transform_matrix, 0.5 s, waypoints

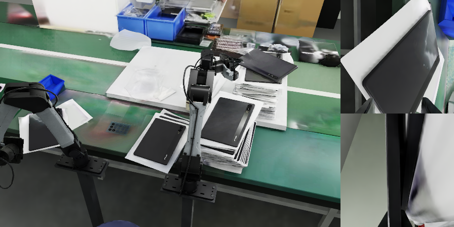R 588 -326 241, 53 -84 9, 4 -8 -100, 5. L -23 491 60, 79 34 -52, 54 4 84, 37. Camera -739 -362 1007, 74 21 -64, 27 -96 0
right matrix: -0.847 0.043 0.530 0.588 -0.532 -0.082 -0.843 -0.326 0.007 -0.996 0.093 0.241; gripper: 0.005
left matrix: -0.302 0.540 0.785 -0.023 0.941 0.036 0.337 0.491 0.154 0.841 -0.519 0.060; gripper: 0.037

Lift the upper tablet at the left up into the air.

right matrix: -0.860 0.057 0.507 0.583 -0.510 -0.080 -0.856 -0.324 -0.008 -0.995 0.097 0.240; gripper: 0.046
left matrix: -0.356 0.435 0.827 -0.023 0.934 0.183 0.306 0.458 -0.019 0.882 -0.472 0.043; gripper: 0.034
